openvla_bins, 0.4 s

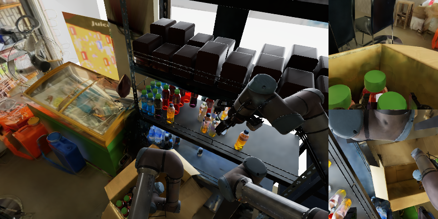R 274 90 822, -14 56 82, -84 38 -40, 88. L -281 665 1345, -82 43 38, -7 -73 68, 58. Camera 1055, 0 -74 -67

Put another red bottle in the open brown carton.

128 128 128 128 128 128 255 142 116 125 117 143 135 170
